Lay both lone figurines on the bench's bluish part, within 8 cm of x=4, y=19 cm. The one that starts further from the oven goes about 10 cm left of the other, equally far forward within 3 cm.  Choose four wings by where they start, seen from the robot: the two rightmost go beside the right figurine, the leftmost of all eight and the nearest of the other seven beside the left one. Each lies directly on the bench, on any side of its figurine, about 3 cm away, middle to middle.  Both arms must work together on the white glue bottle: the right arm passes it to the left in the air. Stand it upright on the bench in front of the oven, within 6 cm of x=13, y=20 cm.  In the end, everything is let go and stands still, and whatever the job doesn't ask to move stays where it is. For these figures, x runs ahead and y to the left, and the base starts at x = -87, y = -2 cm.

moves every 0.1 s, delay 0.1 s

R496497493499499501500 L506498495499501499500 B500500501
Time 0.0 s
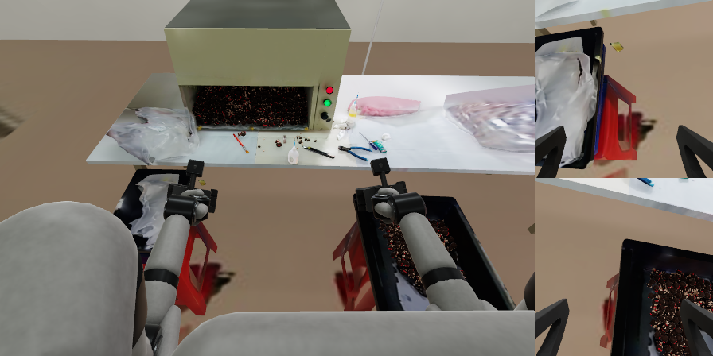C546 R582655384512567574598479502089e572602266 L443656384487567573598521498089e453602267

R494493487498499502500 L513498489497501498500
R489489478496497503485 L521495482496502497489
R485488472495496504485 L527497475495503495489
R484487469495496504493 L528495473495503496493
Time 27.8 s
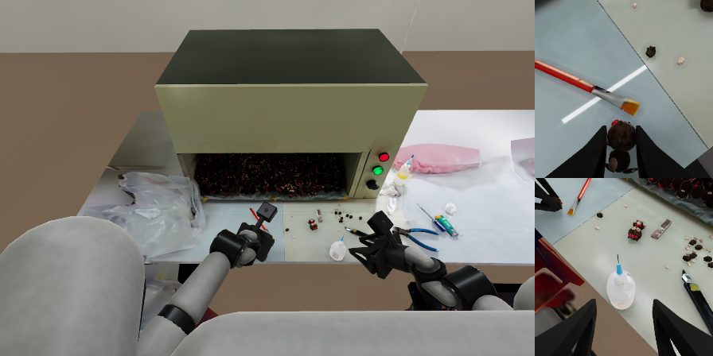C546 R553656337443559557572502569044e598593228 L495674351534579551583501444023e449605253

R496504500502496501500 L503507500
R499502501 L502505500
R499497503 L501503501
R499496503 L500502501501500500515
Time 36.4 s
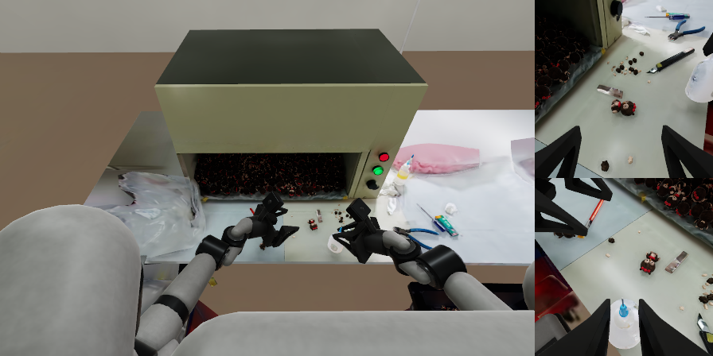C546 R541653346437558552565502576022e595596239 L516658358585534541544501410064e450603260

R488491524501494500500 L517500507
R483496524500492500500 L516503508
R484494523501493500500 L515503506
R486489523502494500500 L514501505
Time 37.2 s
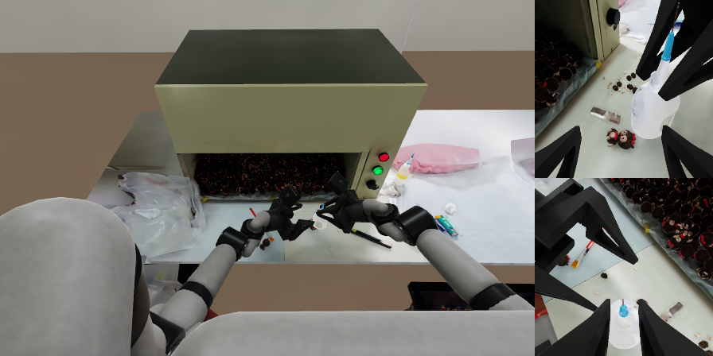C546 R532649361431558543553501585022e591596257 L526657363585534541543500410064e457603266

R493498507501497501500 L506503502
R495499506500497500500 L508503503
R494499505 L509502503
R495497507501497500500 L509502503
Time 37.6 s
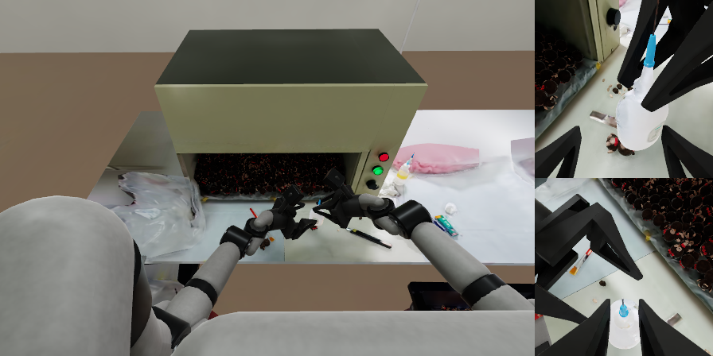C546 R530649363429558541551501586022e589595260 L528658364585534541543500410065e459602268

R496498505 L506502502
R497501502 L506502502
R497500500 L506502502
R497500500 L505502501501499501495
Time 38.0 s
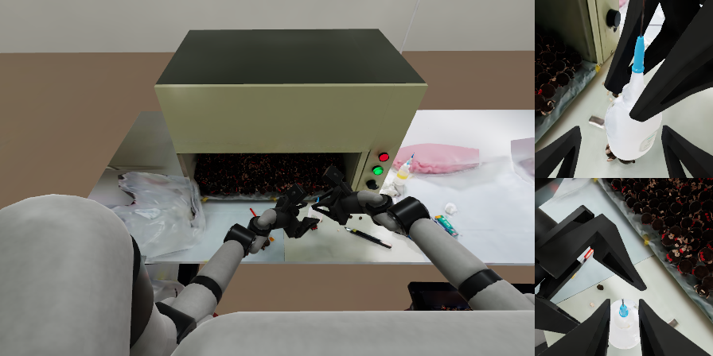C546 R529648364429558540550501587022e589595262 L530658365585534540543500410065e461602269

R498500501 L503501501501499501495
R498500501 L502502499500500500490
R498500500 L502501499500500500490
R498500500 L502502500500499500490
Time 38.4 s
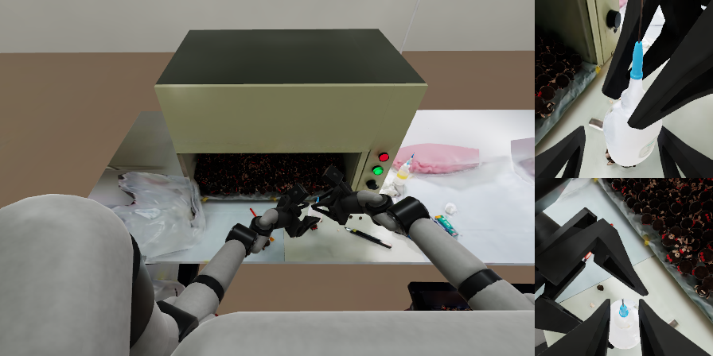C546 R529648365429558540549501587022e589595262 L531658365585534541543500410055e461602269

R498501500 L501501500500499500490
R498501499 L500502501500499500490
R497502499 L499502501500499501490
R498502499 L498502502500499501490
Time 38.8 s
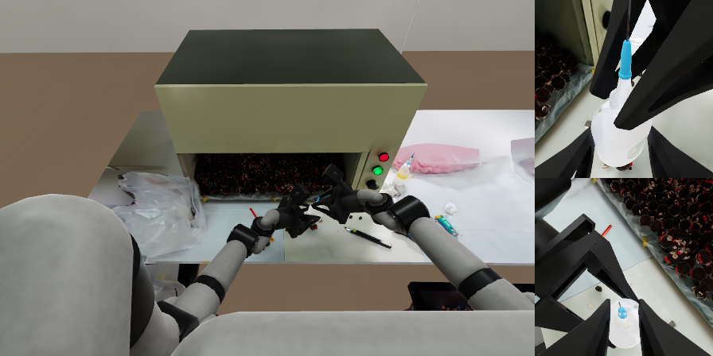C546 R529647365429558540549500587022e589595262 L532658365585534540543500410042e462602269

R498502499 L498502501500499501495
R498502498 L498502501500499501490
R497502498 L499502501500499500495
R498502498 L499502502500499500495
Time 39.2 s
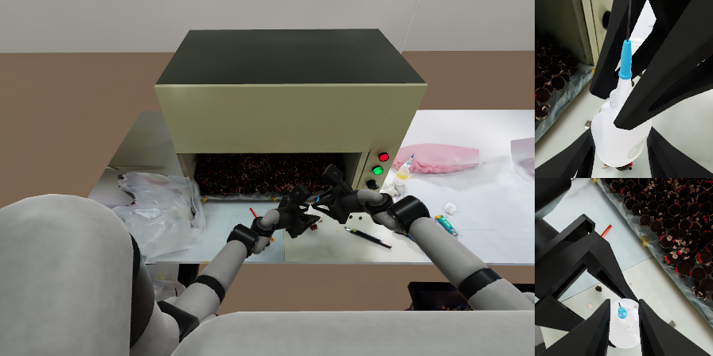C546 R529647365429558540549500587022e589595262 L532658365585534540543500410040e462602269

R498502499 L498502501500499501495
R498502499 L498502502500499501505
R498502499 L498502501
R497502498 L498502501
R498502498 L498502501
R498502498 L499502501
R497502498 L499502501
R498502498 L499501501
R498502498 L498501502
R498502499 L499502501
R498501499 L499502501
R498502498 L499501501
R498502498 L498501502
R497502498 L498502501
R498501498 L498501501
R498501498 L499501502
R498501499
R498501499 L499501501
R498502498 L499500502
R498502498 L498501501
R498502498 L498502501
R498502498 L499501501
R498502498 L499501501
R498502498 L499501501
R498501498
R498501499499499500515
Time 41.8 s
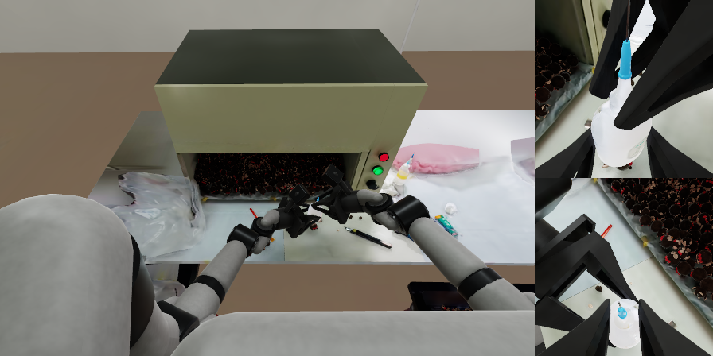C546 R529648365429557540549500587022e588595262 L532658365585534540543500410040e462602269

R498501499499500500515
R499501499500500500510
R502500502
R502500502
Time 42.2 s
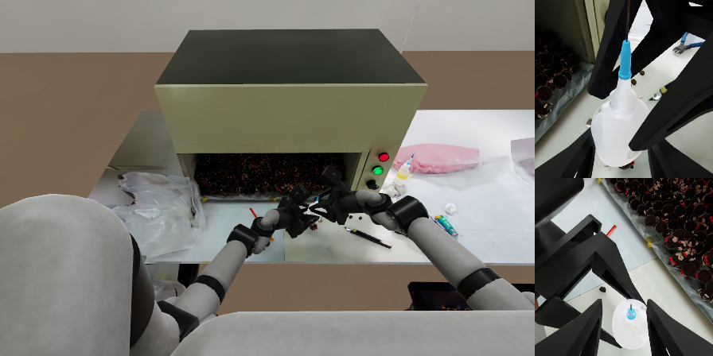C546 R528648364428557539548501588035e589595262 L532659365584535541544500410040e462602269

R502500502
R505497500
R508495499
R515491494500502499500 L495501501500498500500
R520488491 L490502502500496500500
R521491491498505499500 L476503506500490500500
R519497490497509498500 L464508505499487500500
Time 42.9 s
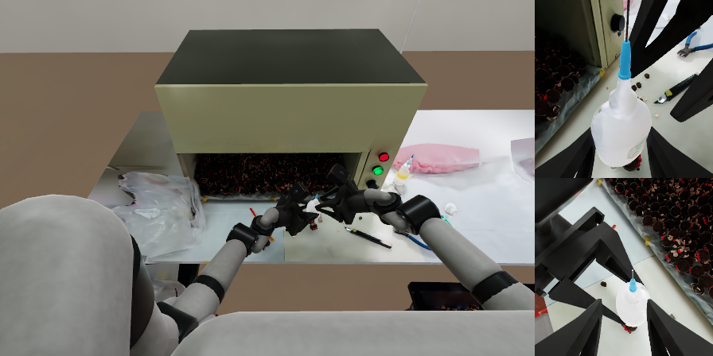C546 R532644362428558539549501587035e592594259 L530657367583534545547502412040e461603269

R510499494499507498500 L474508501498491500500
R505505497498507498500 L475508501498491500500
R504509500497511497500 L469504505499488499500
R502508500498512498500 L465504507499486499500
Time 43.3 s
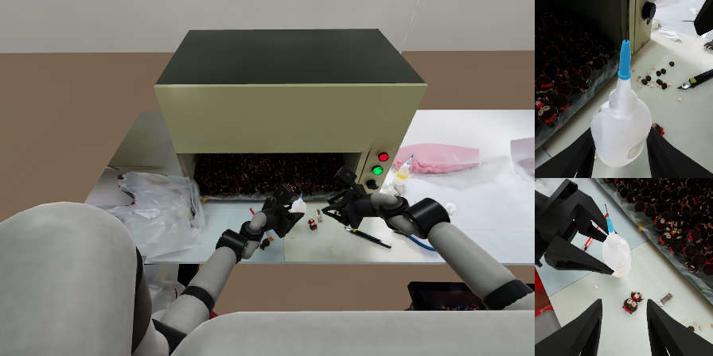C546 R537645360435561544557502582035e594594256 L519658369575534556559502419040e458604264

R498508500498512498500 L462509504498486500500
R499512500497513498500 L464508503499486499500
R498510501497512498500 L465507504499487499500
R499511501497512497500 L465507505499487499500
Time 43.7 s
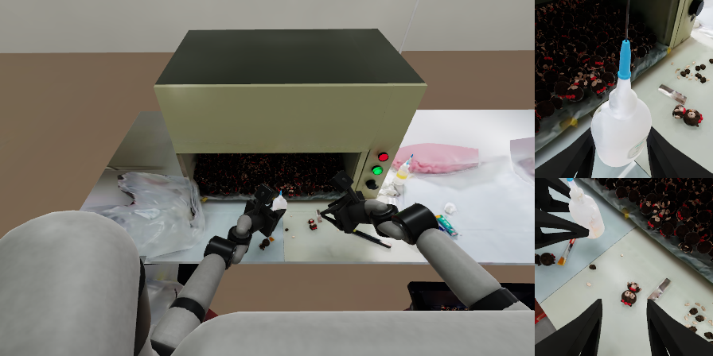C546 R536650359444565551570504572035e589598254 L504660372563534570574502432040e457606259

R499510501497513497500 L465505505499486499500
R499510501498513498500 L465505505499486500500
R499511500497513497500 L466507504499487500500
R500514500496515497500 L464509505499486499500
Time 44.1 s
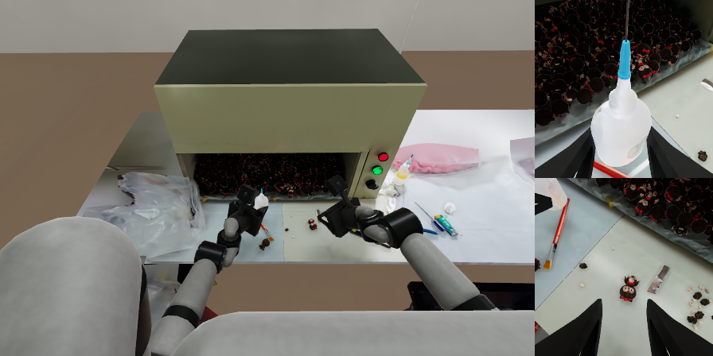C546 R536654360455569556581504559035e583602253 L490661375549534580585502447040e457607256

R499511501497512497500 L470508505499488499500
R500516499496514497500 L479514504499491498500
R502517499495516496500 L484517505500492498500
R500513498496512498500 L488514504499494499500
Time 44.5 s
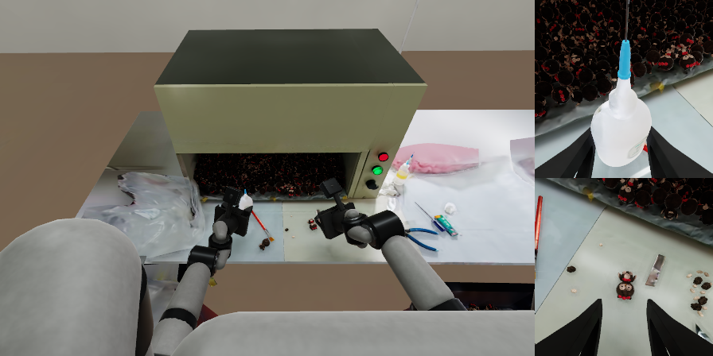C546 R535659360468573560590503543035e574605253 L478665376537535586592502460040e458607257

R501512499497510498500 L495509506500497499500
R503514500497511496500 L500510506
R502515499496511497500 L500514504
R502509499498507498500 L502508502
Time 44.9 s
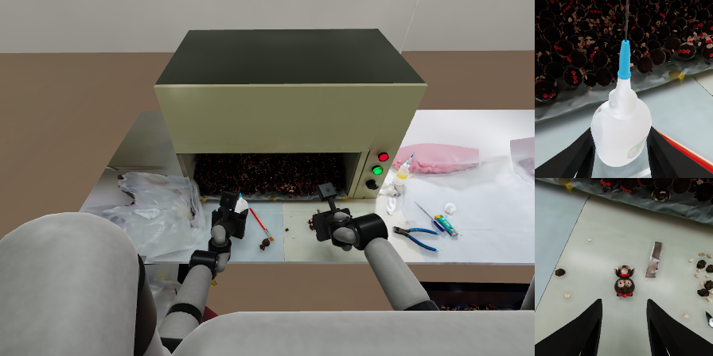C546 R534664360479577561595502530035e566608253 L475671378533535588594501465040e460606261

R503507500499505498500 L503503503
R504509500498505498500 L503503502
R503510500498506498500e482503500 L502506501
R504508501499506498500e481503499 L502507500
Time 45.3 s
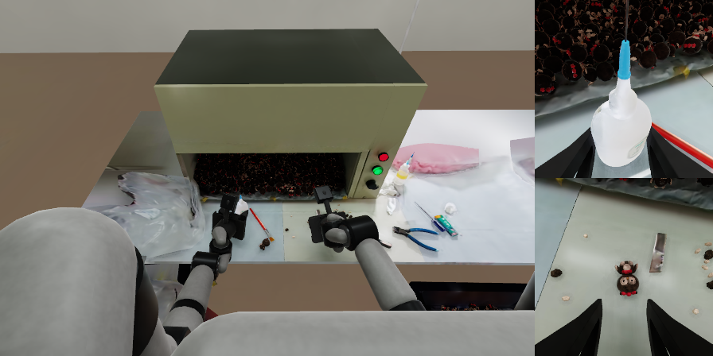C546 R533667360483578560597502525035e561609254 L475673378532535588594501465040e461605264

R503508501499504499500 L503504501
R502509500498503499500 L504502501
R505505501 L503502500500501500525
R504500502 L502502499500501500525
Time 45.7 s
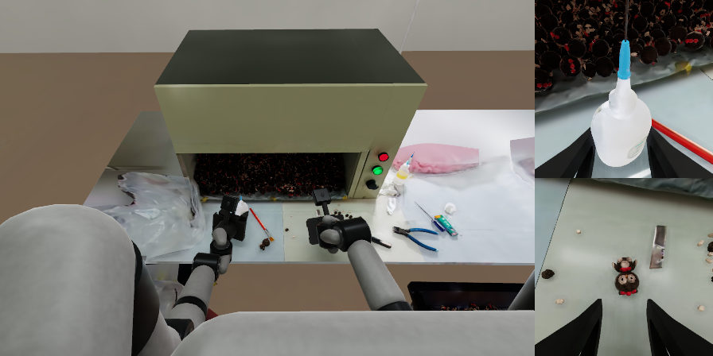C546 R532670360486580559598501521035e557609254 L475674379532534588594501465044e462605266

R505499502 L502501499500500499517
R506499502 L502502499
R506500502 L502502499
R506499502 L501503498
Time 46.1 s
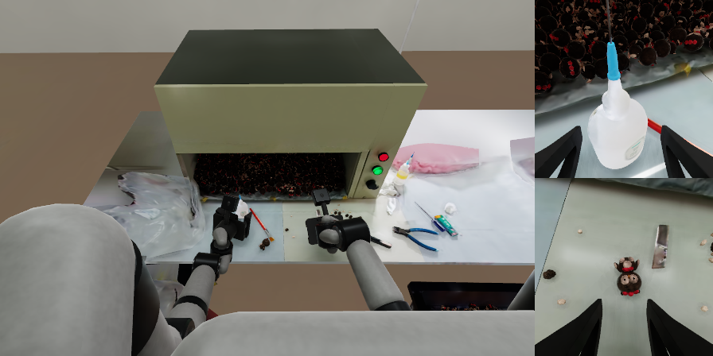C546 R532670360486580559598502521035e556609254 L476674379532534588594502465063e462605266

R506499502 L501503498
R506499502 L501503498
R506499502 L501503498
R506499502 L501503498
R504499502 L501503498
R502499501 L501503498
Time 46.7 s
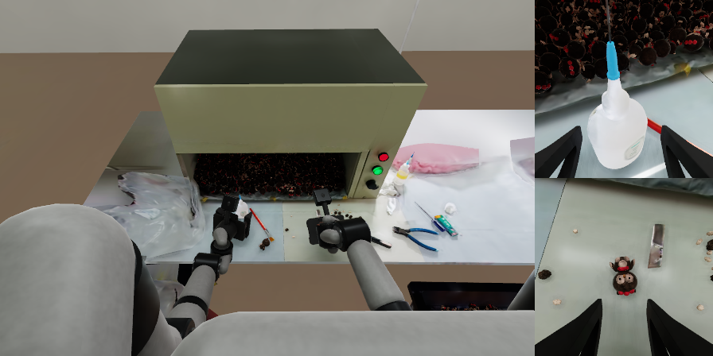C546 R533670360487580559598501520035e556609254 L476674379532534588594501465063e463605266

L501501499
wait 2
L499499496
L498497492
L494493482
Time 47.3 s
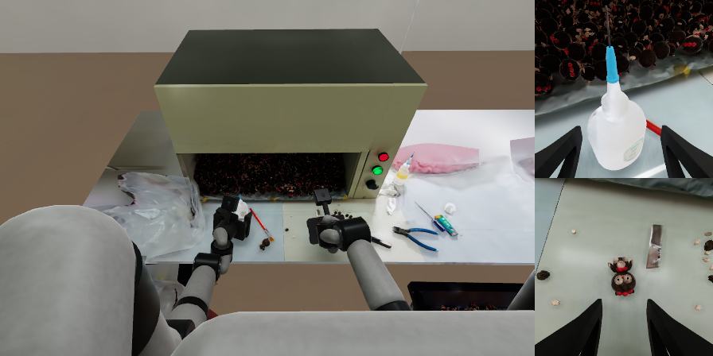C546 R533670360488580559598501520035e556609254 L476672379532533589594501465063e462605264

L489493472
L487488468
Re493502497 L487484469
Re492502497 L491484476
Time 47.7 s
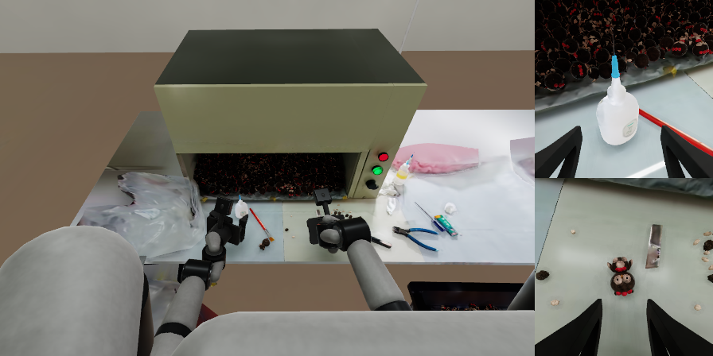C546 R534670361489580559598500519035e556609254 L473666370533533588593501464063e457608250

R497501498 L491483478499501501500
R496503496 L489479478498501501500
R497502497 L486474478498501501500
R496503499 L479478479497504502500
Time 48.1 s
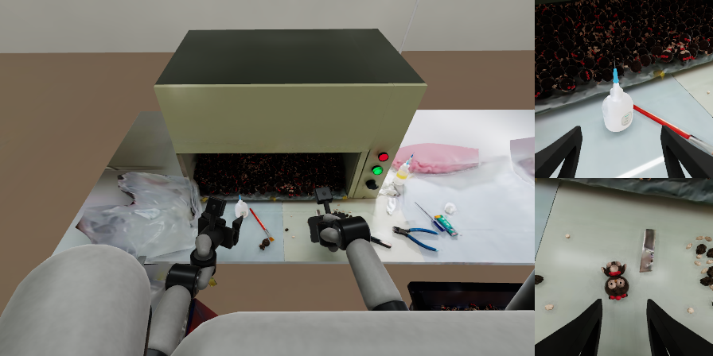C546 R535669361489579560598499519035e554610254 L470656363535534588593501463063e450607238

R496505501 L475483480495506502500
R496506502 L474485482494508503500
R496510504 L476485484495509503500
R496510508 L473487484494510503500
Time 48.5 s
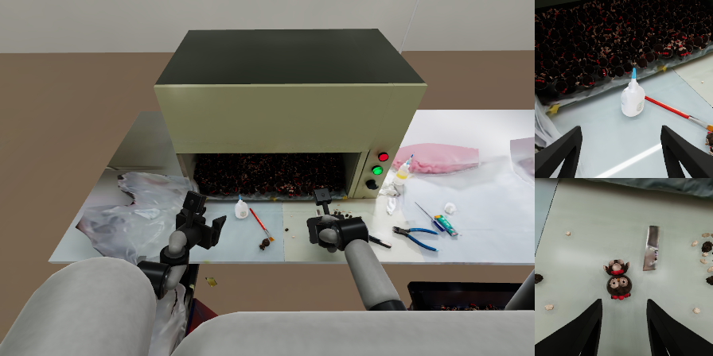C546 R534671361489580559598499519035e554609255 L459647356539539583590502456063e440603231

R495510509 L471489484493510503500
R497506506 L484493489496507502500
R497506505 L485493489496507502500
R497508505e493499504 L480491485494509501500
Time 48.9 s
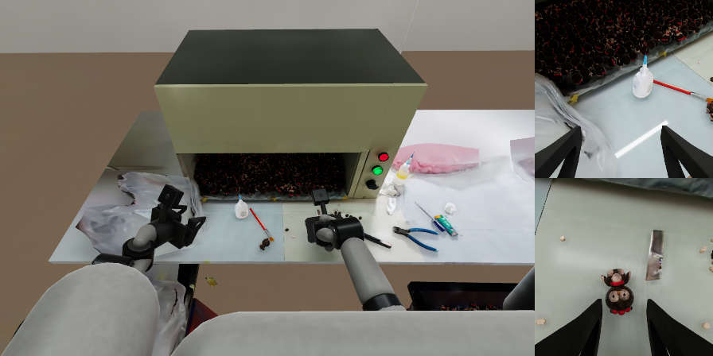C546 R533675364489580559598499519035e552609258 L449642352546546576585503447063e431597229

R497509503e493499504 L471487488495508503500
R495506502 L481490490496507502500
R496506501 L488496489495506501500
R497503501500499501495 L494500492496504501500
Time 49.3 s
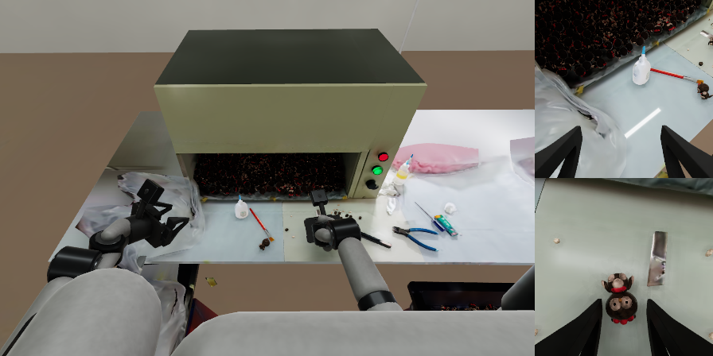C546 R533677365489580559598499519035e551608260 L440637348552551569579503439063e426593228

R498501501500499501495 L498500497
R498501500500499501490 L502502498
R498501500500499501490 L502502498
R498501500500499501490 L502502498
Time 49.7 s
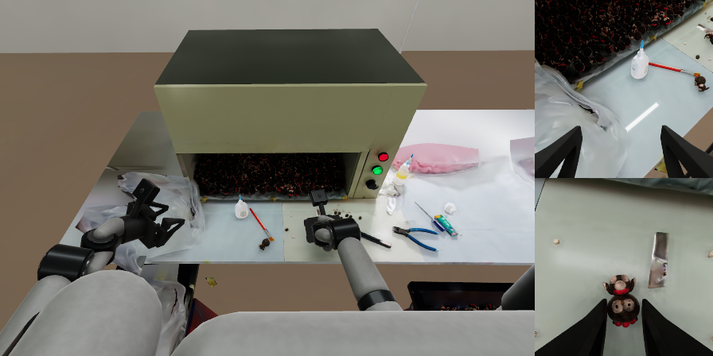C546 R533678366489580560598500519025e551608260 L438637347552553567578503437063e424591227

R498501500500499501490 L502502498
R498501500500500501495 L502502498
R499501499500500501495 L502502499
R500497498500500500495 L502501499
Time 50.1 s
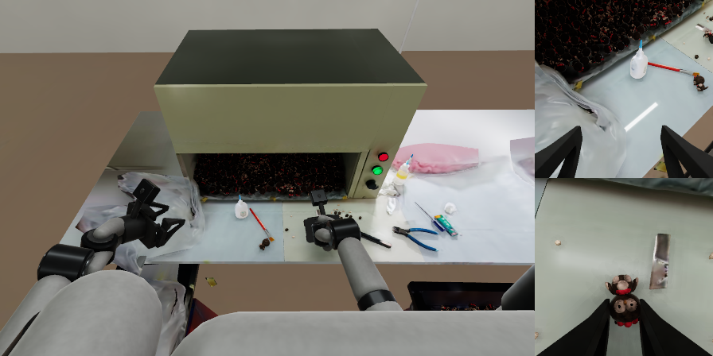C546 R533677366488579560598500519023e551608260 L439637347553553566578502437063e424591227

R499493496500499500505
R499488495
R499490492
R499493491
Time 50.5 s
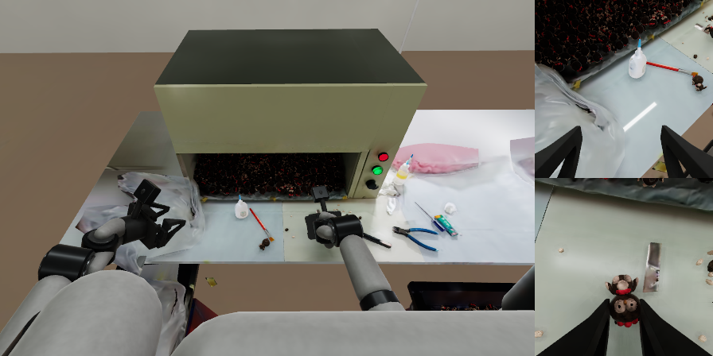C546 R533673366489579561598499519023e551609259 L439637347553553566577502437063e424591227

R499494492
R499495493
R498498495
R497498494
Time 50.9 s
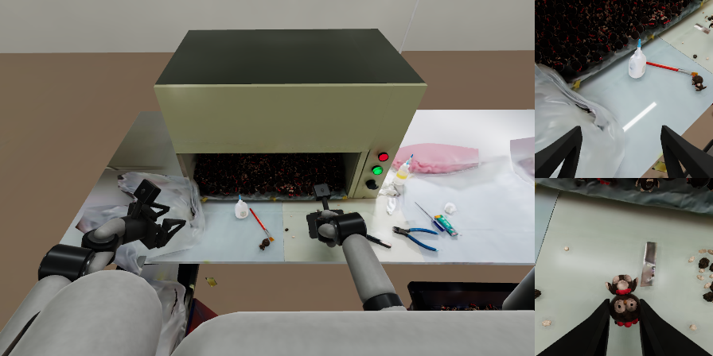C546 R534670365489579561598499519023e552609257 L439637347553553566577502437063e424591227

R497497494
R498495494
R499498495
R498501495
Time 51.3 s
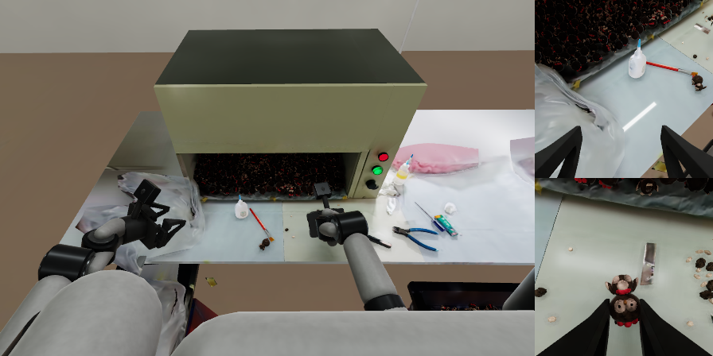C546 R534668364488579561598499520023e552609256 L439637347553553566577502437063e424591227

R498503495
R498503495
R499501497
hold
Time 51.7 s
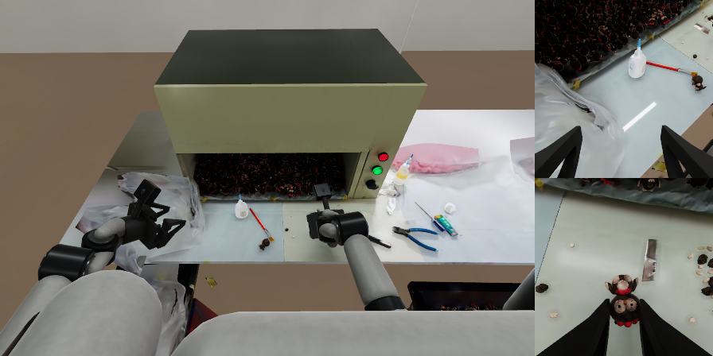C546 R533668363488579560598500520023e553609256 L439637347553553566577502437063e424591227

hold
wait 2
R494500499500499500500
R488500498500497500500
R476500495500493500500
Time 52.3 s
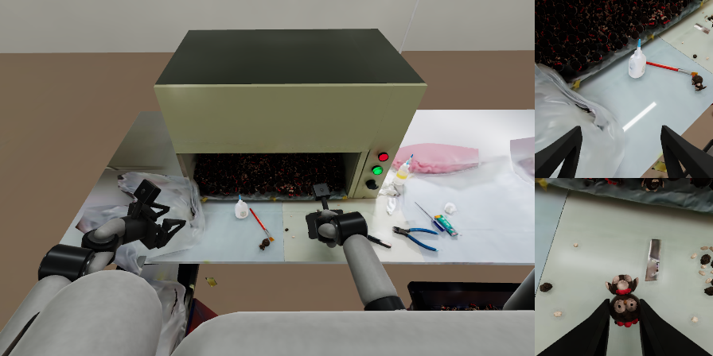C546 R532668363487579560598500521023e553609255 L439637347553553566577502437063e424591227

R469501493500491500500
R478501496500493500500
R479501496500493500500
R473503495500491499500
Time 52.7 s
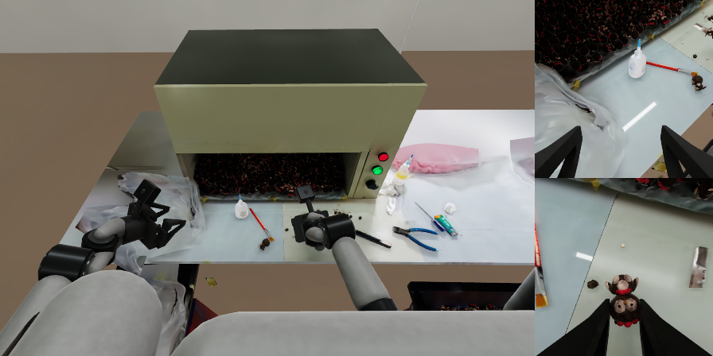C546 R521667360481579558595501530023e552609255 L439637347553553566577502437063e424591227

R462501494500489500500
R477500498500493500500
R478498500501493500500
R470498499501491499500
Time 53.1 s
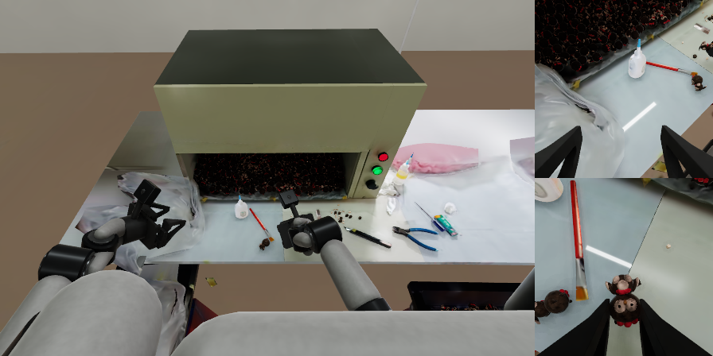C546 R510668357475580555591501541023e552609256 L439637347553553566577502437063e424591227

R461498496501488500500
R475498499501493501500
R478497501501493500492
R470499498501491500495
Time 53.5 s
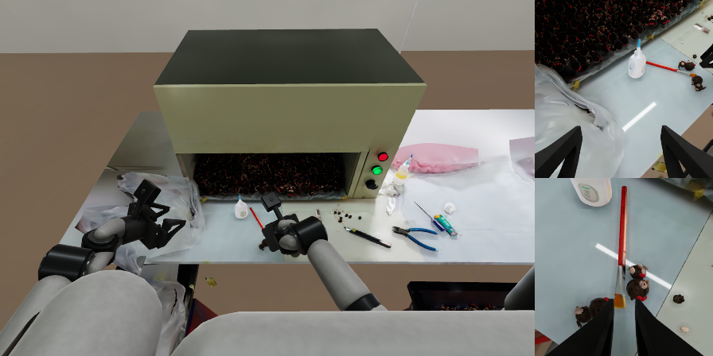C546 R499668355468580552586501551015e551608259 L439637347553553566577502437063e424591227

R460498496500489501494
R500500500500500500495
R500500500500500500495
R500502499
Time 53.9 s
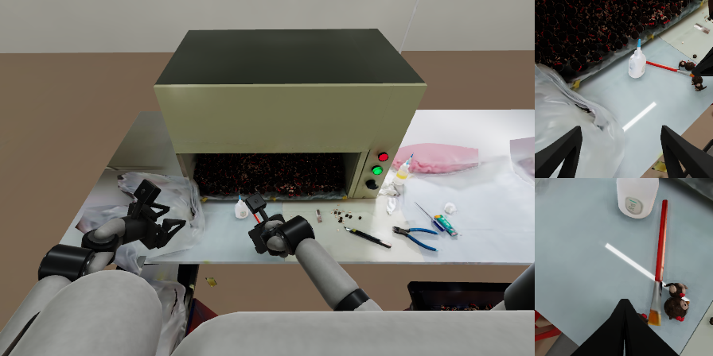C546 R491667353464579549582501558000e549607261 L439637347553553566577502437063e424591227

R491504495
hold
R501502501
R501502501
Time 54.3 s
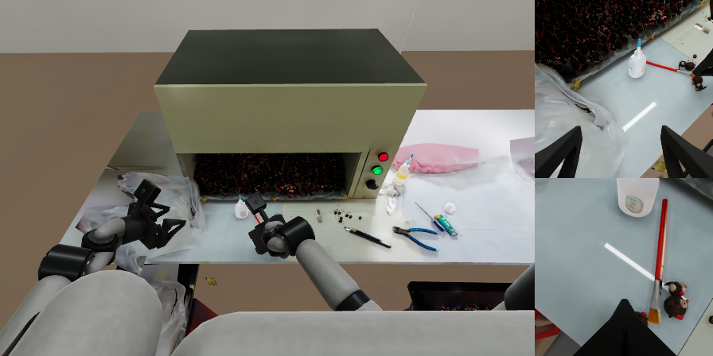C546 R490667352463579549581501559000e550607261 L439637347553553566577502437063e424591227

R505502503500501500506
R509502505500502500506
R515502508500503500522
R517503508500503500522
R517502508501503500513
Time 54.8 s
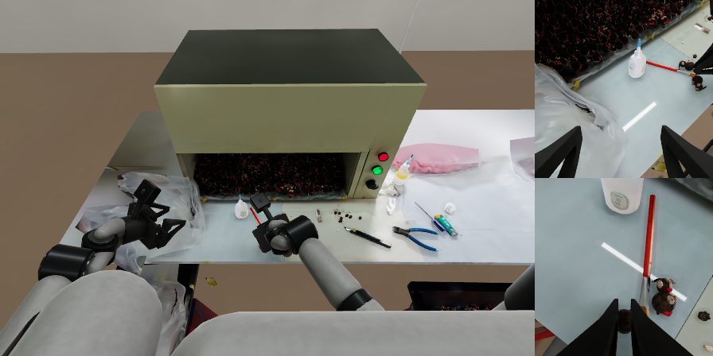C546 R494668354466580549583501556015e550607261 L439637347553553566577502437063e424591227

R509500506
R506500506501501501514
R506501506500501501514
R508502506500501500508
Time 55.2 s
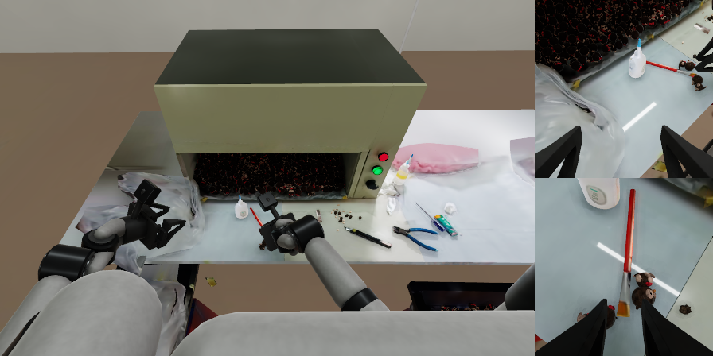C546 R498669356467580551584500554030e551607261 L439637347553553566577502437063e424591227

R506502505501501501500
R507502506
R506503504
R503504503500501500500
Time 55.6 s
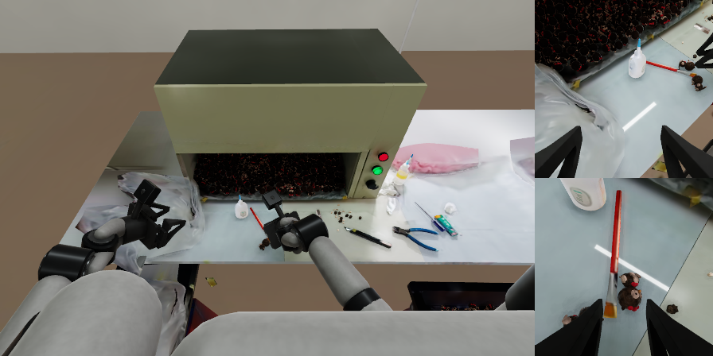C546 R500669357468579552585500552034e552607261 L439637347553553566577502437063e424591227

R503505504
R502504503
R500500503
R499499503
